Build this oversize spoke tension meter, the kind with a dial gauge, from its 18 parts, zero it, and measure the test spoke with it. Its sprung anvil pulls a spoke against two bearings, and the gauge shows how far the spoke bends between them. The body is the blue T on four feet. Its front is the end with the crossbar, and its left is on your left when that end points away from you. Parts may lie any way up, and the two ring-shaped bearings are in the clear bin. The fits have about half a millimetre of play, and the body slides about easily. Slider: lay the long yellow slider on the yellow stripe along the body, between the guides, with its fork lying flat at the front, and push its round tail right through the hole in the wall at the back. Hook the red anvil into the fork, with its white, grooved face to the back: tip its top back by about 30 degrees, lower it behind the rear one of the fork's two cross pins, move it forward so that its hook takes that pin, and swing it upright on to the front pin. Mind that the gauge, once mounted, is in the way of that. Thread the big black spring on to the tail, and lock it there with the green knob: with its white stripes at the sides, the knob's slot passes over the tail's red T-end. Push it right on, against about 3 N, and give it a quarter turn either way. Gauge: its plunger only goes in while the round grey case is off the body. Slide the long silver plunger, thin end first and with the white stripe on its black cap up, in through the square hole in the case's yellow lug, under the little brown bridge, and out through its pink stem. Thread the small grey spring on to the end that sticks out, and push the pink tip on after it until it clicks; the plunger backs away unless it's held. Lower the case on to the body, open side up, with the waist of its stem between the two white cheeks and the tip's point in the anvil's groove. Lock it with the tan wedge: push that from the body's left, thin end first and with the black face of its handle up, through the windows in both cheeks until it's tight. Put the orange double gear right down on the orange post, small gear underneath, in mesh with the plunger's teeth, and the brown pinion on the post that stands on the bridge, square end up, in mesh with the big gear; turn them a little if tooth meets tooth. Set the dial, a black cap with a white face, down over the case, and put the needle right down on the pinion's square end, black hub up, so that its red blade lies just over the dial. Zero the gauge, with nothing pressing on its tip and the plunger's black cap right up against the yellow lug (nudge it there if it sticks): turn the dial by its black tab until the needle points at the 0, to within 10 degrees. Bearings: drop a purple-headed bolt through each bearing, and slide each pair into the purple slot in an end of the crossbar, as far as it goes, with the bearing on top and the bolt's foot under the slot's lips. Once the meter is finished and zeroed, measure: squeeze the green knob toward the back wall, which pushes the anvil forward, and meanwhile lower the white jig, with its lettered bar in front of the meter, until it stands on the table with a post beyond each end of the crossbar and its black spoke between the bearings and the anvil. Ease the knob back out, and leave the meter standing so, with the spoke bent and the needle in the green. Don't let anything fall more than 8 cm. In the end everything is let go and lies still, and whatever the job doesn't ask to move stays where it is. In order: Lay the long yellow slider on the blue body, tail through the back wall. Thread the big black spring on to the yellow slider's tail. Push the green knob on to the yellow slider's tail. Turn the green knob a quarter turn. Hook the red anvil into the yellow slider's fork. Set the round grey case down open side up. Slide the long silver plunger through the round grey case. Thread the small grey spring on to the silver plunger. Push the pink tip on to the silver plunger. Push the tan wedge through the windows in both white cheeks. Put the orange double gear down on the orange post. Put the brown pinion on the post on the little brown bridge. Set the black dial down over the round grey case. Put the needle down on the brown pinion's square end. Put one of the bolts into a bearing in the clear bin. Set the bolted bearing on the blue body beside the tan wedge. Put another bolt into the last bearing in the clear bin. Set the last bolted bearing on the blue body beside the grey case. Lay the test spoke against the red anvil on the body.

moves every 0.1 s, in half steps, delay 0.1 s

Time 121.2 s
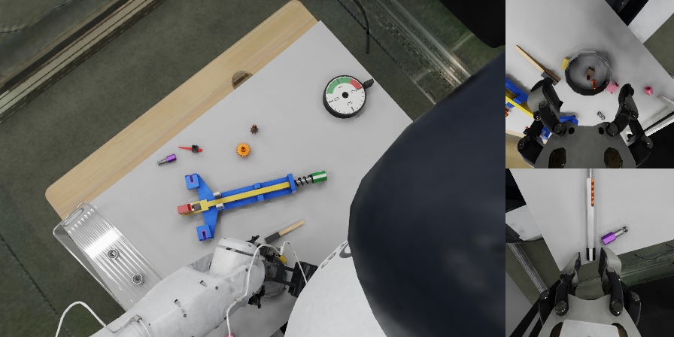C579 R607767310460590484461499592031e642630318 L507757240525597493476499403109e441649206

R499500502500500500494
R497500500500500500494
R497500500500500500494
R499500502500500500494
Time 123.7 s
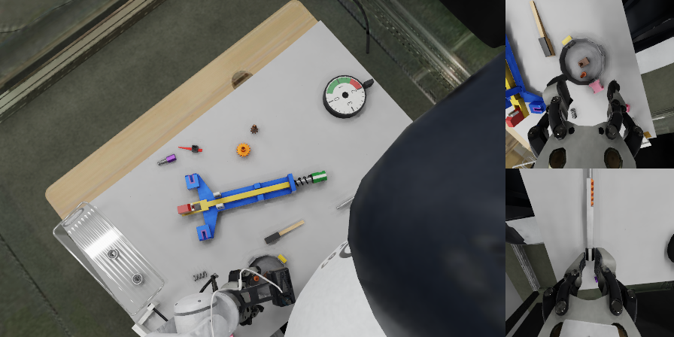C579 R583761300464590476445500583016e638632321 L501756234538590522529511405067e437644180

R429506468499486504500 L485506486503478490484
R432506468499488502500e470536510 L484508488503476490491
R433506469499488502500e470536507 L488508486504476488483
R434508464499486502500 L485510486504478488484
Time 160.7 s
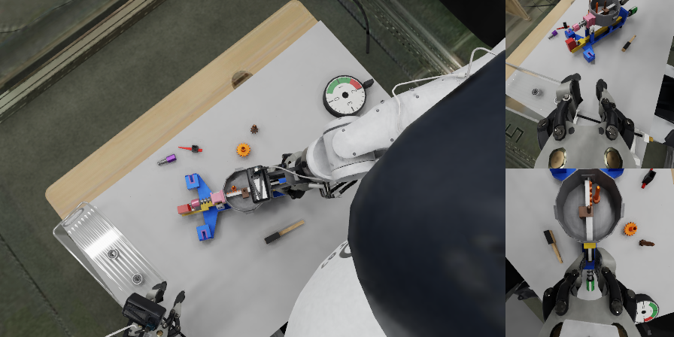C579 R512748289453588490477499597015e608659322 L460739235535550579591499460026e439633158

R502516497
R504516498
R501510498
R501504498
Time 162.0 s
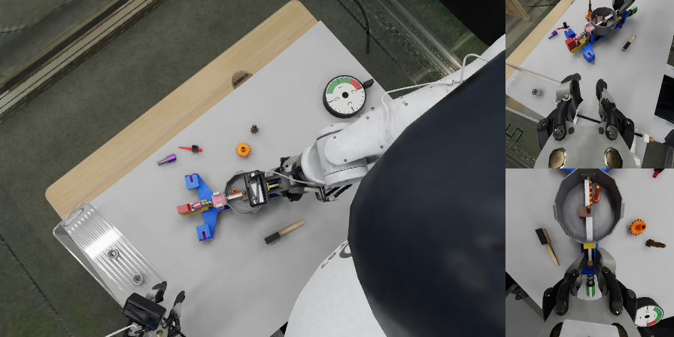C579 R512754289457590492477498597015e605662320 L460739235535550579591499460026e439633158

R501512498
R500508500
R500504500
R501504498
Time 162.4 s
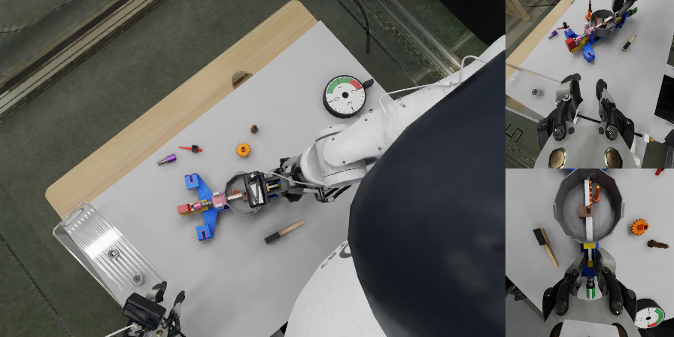C579 R512755289457590492477498597015e604662320 L460739235535550579591499460026e439633158

R501504498
R501504498
R503504500
R503504500
R503504500
R503504500
R503504500
R503504500
R503504500
R503504500
R500502500
R500500500
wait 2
R500502500500500500514
R500502500500500500512
R500500500500500500509
hold
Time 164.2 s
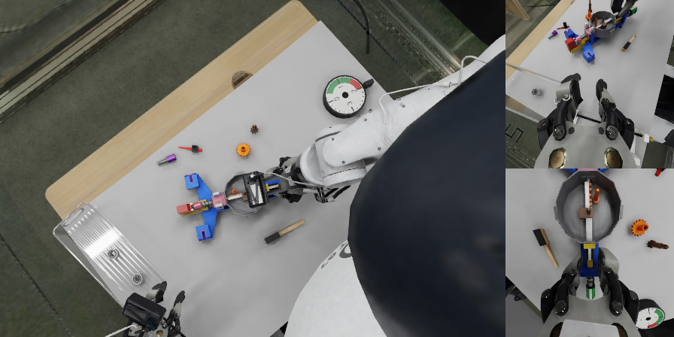C579 R511756289457590492477498597026e604662320 L460739235535550579591499460026e439633158

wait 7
R515476504 L524510511491508511500
R526452505498498499500 L547518524484514521500
R531458512495486504500 L562512537484516521500
R532472514491474508500 L562512537483518522500
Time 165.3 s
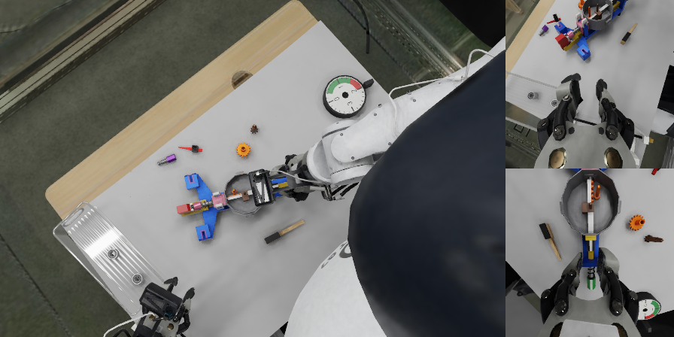C579 R515749289456589487471500596026e609658322 L468743238534562570588505452026e439633159

R538484519490472510500 L564512539484520521505
R538486516489472511500 L564512539483518519505
R540488520489472511500 L562514537483520519500
R539490522490472513500 L564512539484522518500
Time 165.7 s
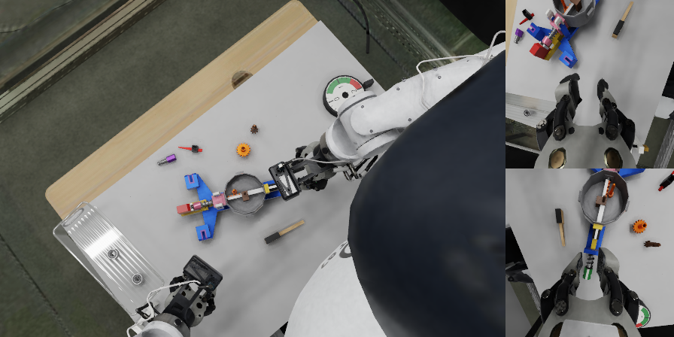C579 R522745291454584471453505588026e616651324 L478747243532576557580510441031e438636164

R539490522492472514500 L562512537482522517500
R539490518491472515500 L565514537481522515500
R540490520491474515500 L564514539481524515500
R540492520489474517500 L563514536482524514500e518552569
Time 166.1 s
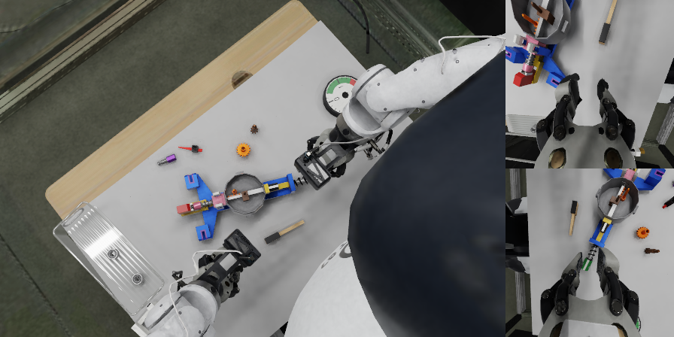C579 R530742293453574452432504573026e622646325 L493752251529588537567509426031e438645177

R535492520491478518500 L553514533485522513505e521548564
R531494516493484515500 L546514528487516510505
R526496512494486511500 L537512524488514509500
R515498509496492505500 L517504518494508505500
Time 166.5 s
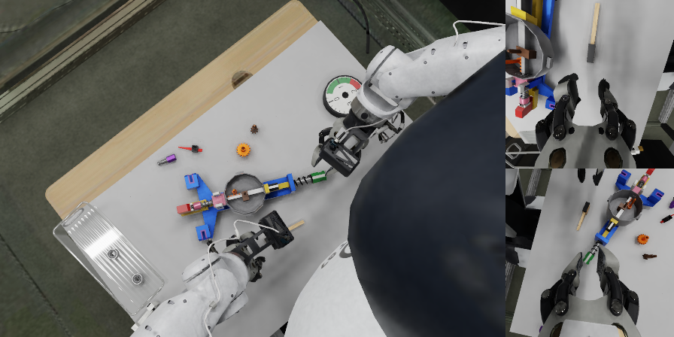C579 R536740295452565441422499562026e623644325 L503755256526594523556505417035e442653189

R505502506 L510504513495506504500
L513506510494508505500
L516504512494508505500
L513504510495506504500
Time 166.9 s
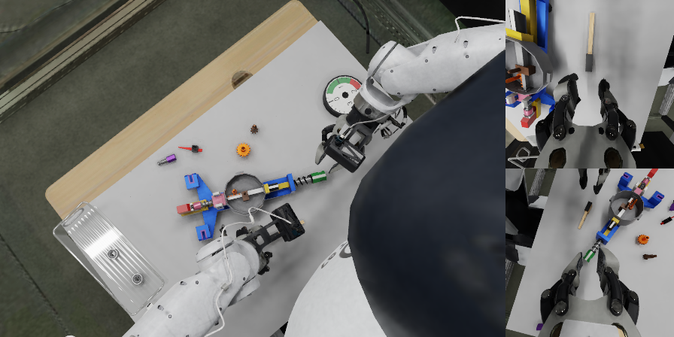C579 R537740296452564440421499562026e623644326 L506756257525595518552503415035e444656195

L508506509495506504500
L507506508495506504500
L507504508496506505500
L507504508496504505500
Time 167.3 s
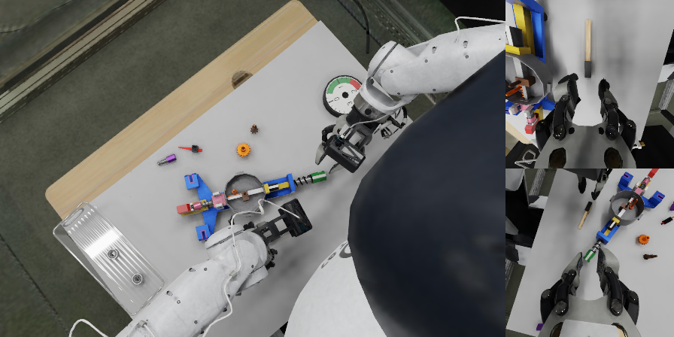C579 R537740296452564440421499562026e623644326 L508757259524596514548500412035e446657200

L504502505
hold
L496500502
hold
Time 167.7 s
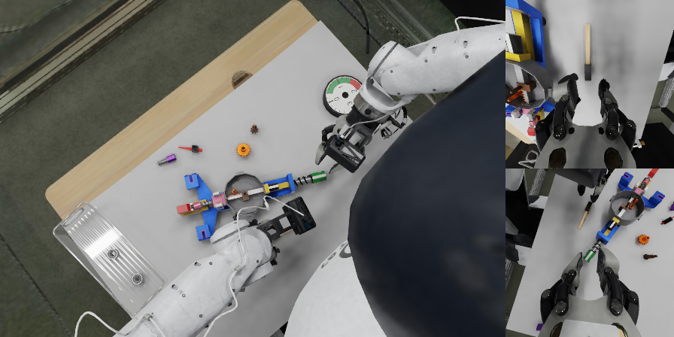C579 R537740296452564440421499562026e623644326 L509757260523597512547500412035e447658202

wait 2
L502516501
L505528504
L507530500
L508524499
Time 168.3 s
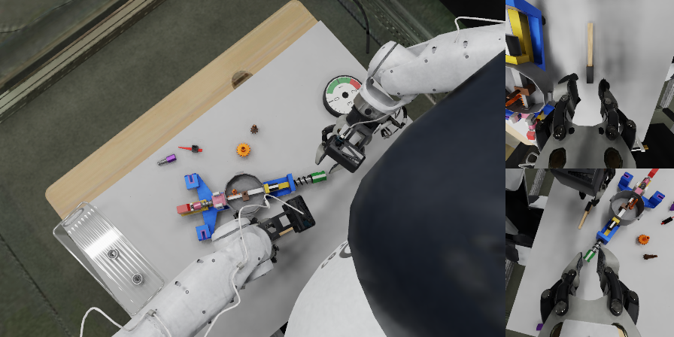C579 R537740296452564440421499562026e623644326 L509760261522597512547500412035e449659203

L507520498
L507518498
L507516498
L507516498
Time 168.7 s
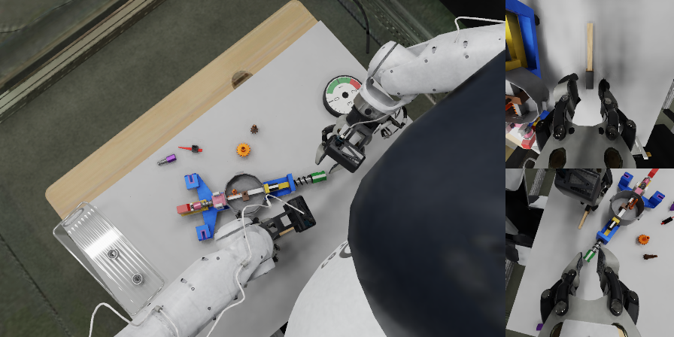C579 R537740296452564440421499562026e623644326 L510764261522597512547500412035e451661204

L506516499
L504514498
L504506498
L505502496
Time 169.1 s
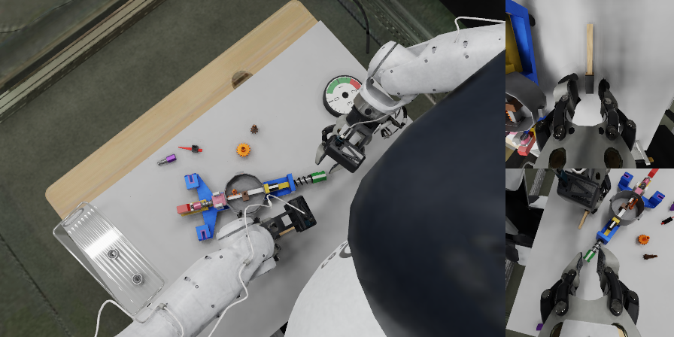C579 R537740296452564440421499562026e623644326 L511767261522597512547500412035e452662205

L504502498
L502502497
L502502497
L502502497
L502502497
L502500497
L502500497
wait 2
L501500498500500500465
L501500498500500500465
L501500498500500500478
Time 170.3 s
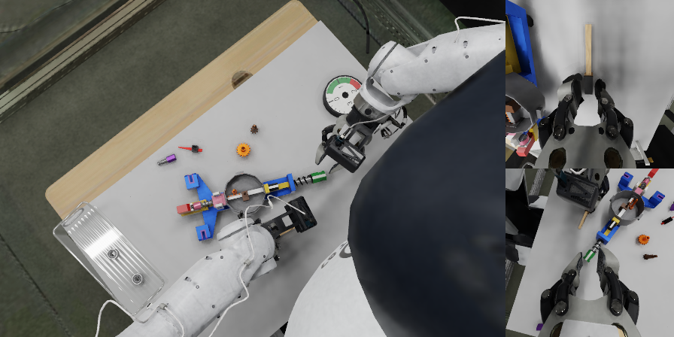C579 R537740296452564440421499562026e623644326 L511767261523597512547500412014e452662205

L501500498500500500487
L500500500500500500487
L500500500500500500487
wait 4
R486500505499514502500 L500476500
R473500509496530505500 L500450500
R473500509494536505500 L492442507500490500490
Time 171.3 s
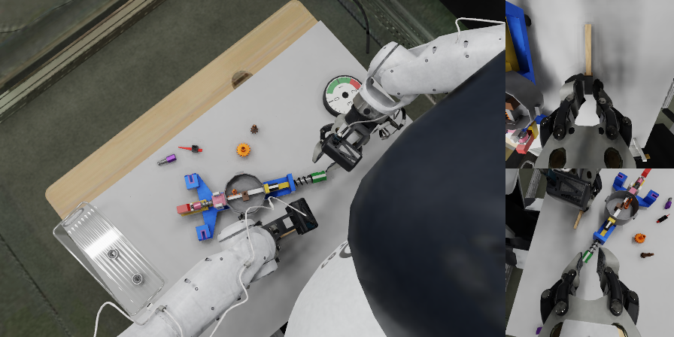C579 R534740298447563444426498567026e624644325 L512764260523597511547499412014e451661204

R476500509494534505500 L487448507500480500490
R473500509494534505500 L480458503499472502490
R473502509494534505500 L477464500498468503490
R488502503496520502500 L480470497499466502490
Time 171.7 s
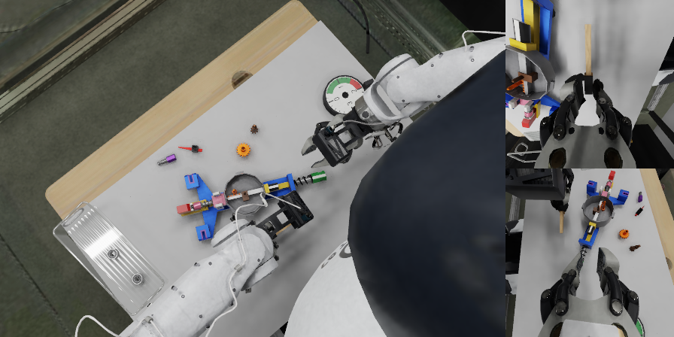C579 R527740301429558459449498586026e626645323 L507754260518597514563499423014e447659199

L481472495499464502490
L479478494499464502490
L481480495500464500490
L479482494499464502490
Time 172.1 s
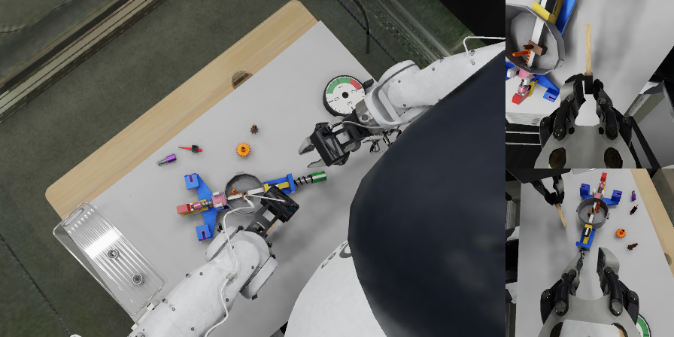C579 R527740300429558460451499587026e627646323 L503749259513598517582500442014e446658194

L479484494499464502490
L481486495500464500490e506506466
L479486494500464500490e507506465
L479486494501464498490
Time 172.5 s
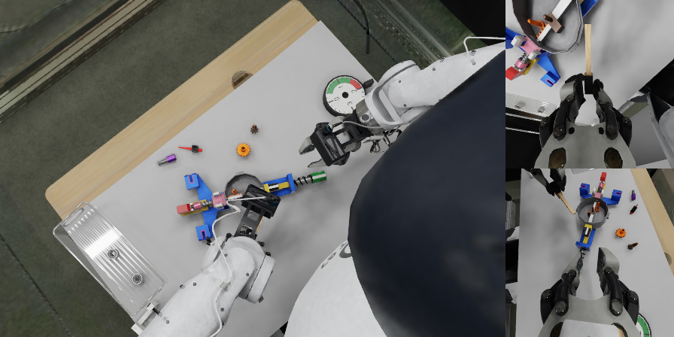C579 R527740300429558460451499587026e627646323 L498747258507598519593501463014e446659189

L479488494503464500490
L479490494503464500490
L481490495503466500490
L478494496503464500490
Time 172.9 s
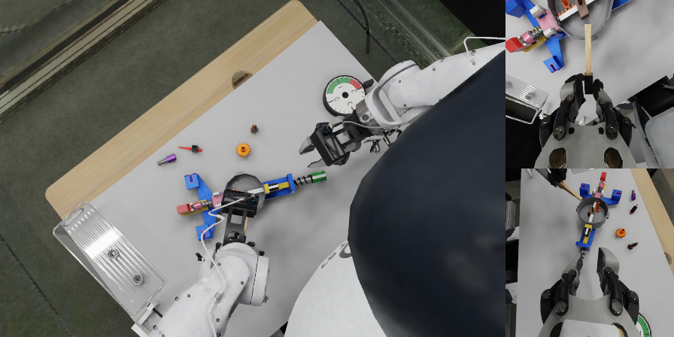C579 R527740300429558460451499587026e627646323 L493744256500598522600501492014e448659182

L478498496504464498490
L479502494504464498490
L479504494506464499490
L488514496503478500490e526518472
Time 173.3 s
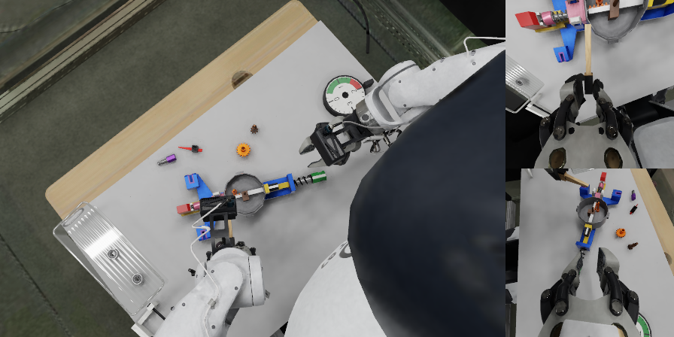C579 R527740300429558460451499587026e627646323 L488744256495597525598501519014e450661178

L495522496500492500490e526520479
L500526497
L497520500501496498490
L497516500
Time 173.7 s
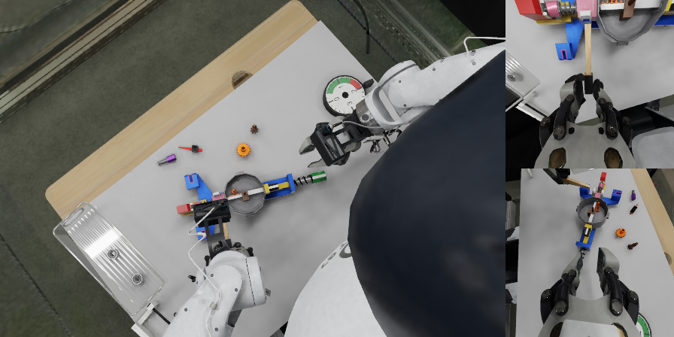C579 R527740300429558460451499587026e627646323 L488748255494597525597500523014e453663175

L497516500
L499514502500498500490
L499514502e520514490
L499512502e521514489
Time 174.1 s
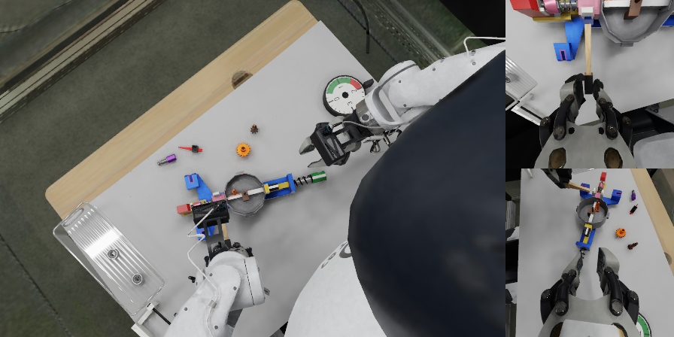C579 R527740300429558460451499587026e627646323 L487751255493596526597500524014e455664174

L500508497
hold
hold
hold
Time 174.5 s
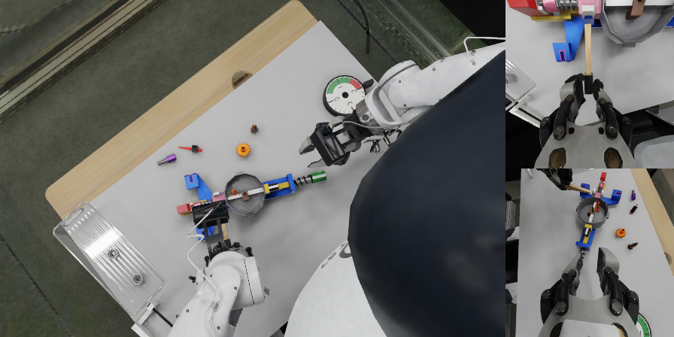C579 R527740300429558460451499587026e627646323 L487752255494597525597500524014e457666173

hold
L500502503
L502502507501498498490
L502500507
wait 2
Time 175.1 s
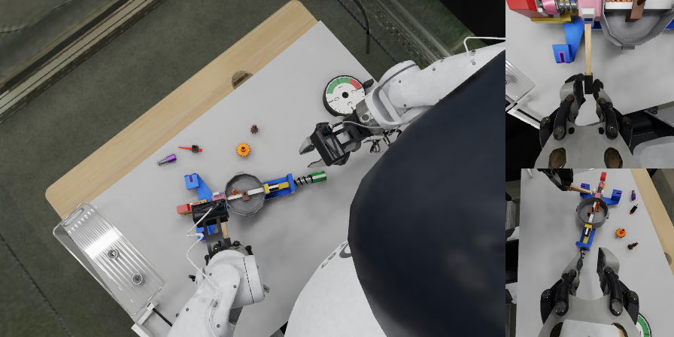C579 R527740300429558460451499587026e627646323 L487752256494597525597499525014e457666174

hold
L498500509
L495500516498502499490
L492498524
L488498529
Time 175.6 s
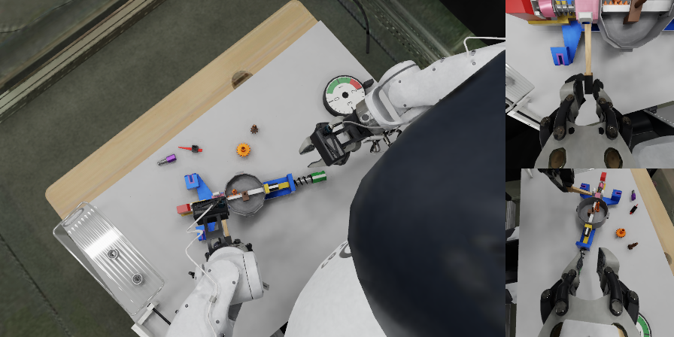C579 R527740300429558460451499587026e627646323 L487753257495597524597499524014e457666175

L488498531
L488496531
L490496523
L491496521e509508505
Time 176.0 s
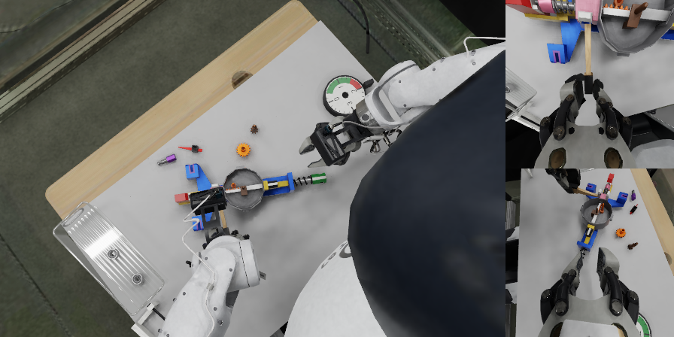C579 R527740300429558460451499587026e627646323 L486753262495597524597499524014e458667178

L493498520e511508506
L494498518
L496498512
L493498515
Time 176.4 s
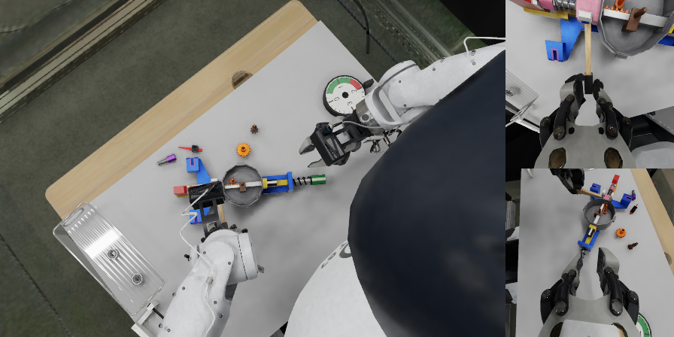C579 R527740300429558460451499587026e627646323 L486753264495597524597499524014e459669180

L493498520
L493496520
L493496512
L494496508
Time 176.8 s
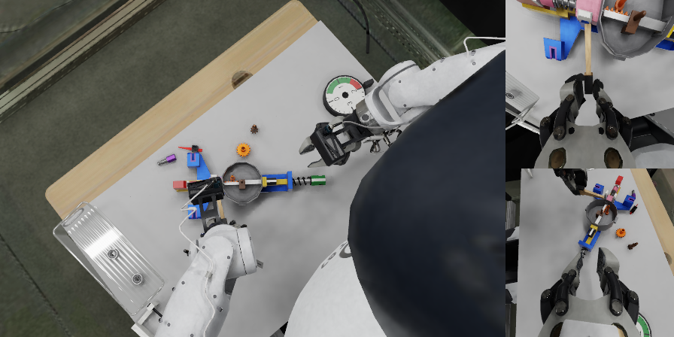C579 R527740300429558460451499587026e627646323 L485753266495597524597499524014e459669181

L495496506
L495496506
L495496506
L496498505
L498498503
hold
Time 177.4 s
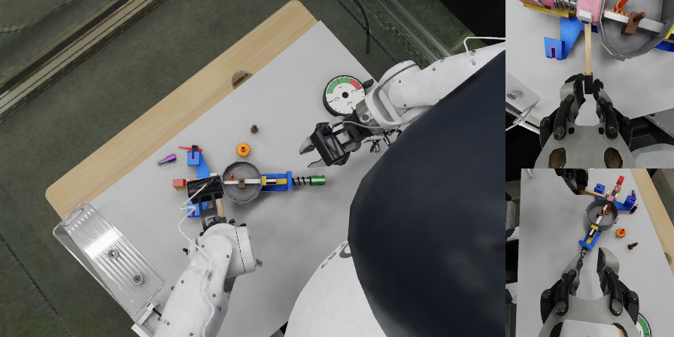C579 R527740300429558460451499587026e627646323 L485753267495597525597499524014e459669182

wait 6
L496500499502506501490
L491500498502510501490
L490500497500512500490
L492502494498512499490
L493504492498512499490
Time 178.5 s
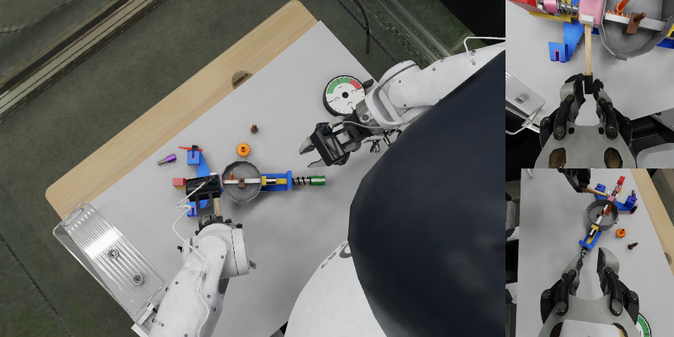C579 R527740300429558460451499587026e627646323 L482752268496596526599499517014e457668181

L493504490497512500490
L493504490497512500490
L493504490497514500490
L492506491498512499490
